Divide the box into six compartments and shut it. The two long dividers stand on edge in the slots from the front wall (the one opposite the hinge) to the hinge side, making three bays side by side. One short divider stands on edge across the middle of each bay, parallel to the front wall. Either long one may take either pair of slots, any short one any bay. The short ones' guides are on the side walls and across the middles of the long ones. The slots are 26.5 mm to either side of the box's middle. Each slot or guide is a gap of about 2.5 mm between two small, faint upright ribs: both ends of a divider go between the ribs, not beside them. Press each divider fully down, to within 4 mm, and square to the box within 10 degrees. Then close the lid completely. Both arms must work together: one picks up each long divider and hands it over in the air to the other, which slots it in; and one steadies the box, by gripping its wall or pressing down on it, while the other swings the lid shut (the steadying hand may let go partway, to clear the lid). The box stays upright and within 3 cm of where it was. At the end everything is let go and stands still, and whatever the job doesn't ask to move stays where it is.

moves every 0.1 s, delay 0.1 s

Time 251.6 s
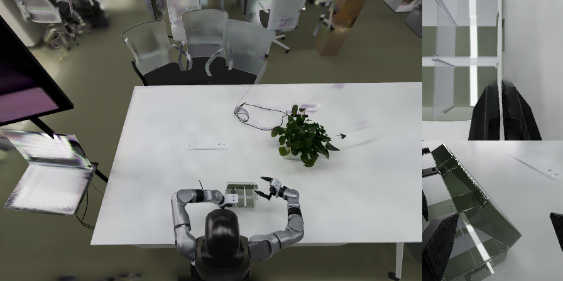C556 R560763355416526548551503586081e586733293 L528786333556583498496500400002e467719322

R509497507501505499500
R509496507501505499500
R508497505501504499500
R505497503
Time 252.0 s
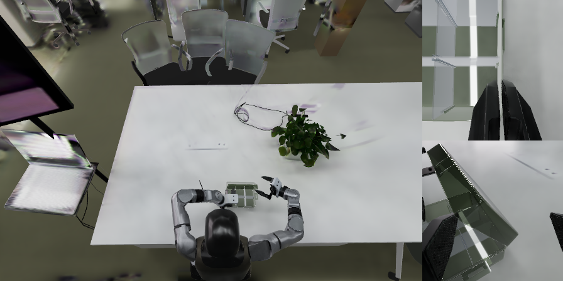C556 R561762356418527550553503585081e586733293 L528786332556583498496500400002e467719322

R504498502
R502498502
hold
hold
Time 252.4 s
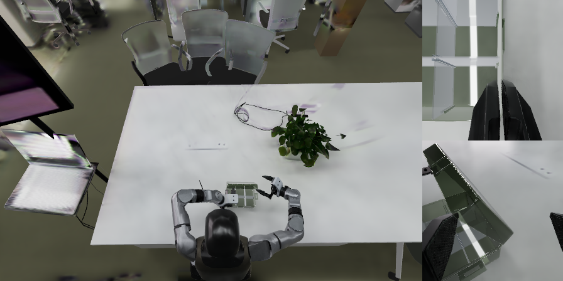C556 R562762357419527552554502584081e586733293 L528786332556583498496500400002e467719322

hold
hold
R489500500
R481501500
R477502498
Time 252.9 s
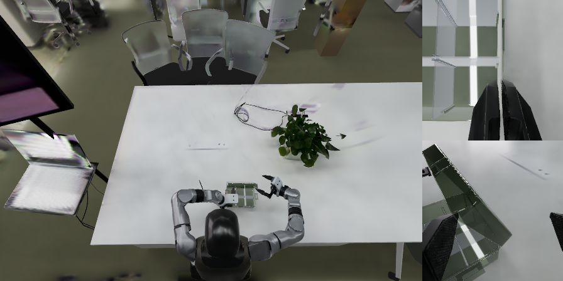C556 R560761357419526553555501584081e586732293 L528786332556583498496500400002e467719322

R484504497
R487505497
R489505497
R489505496
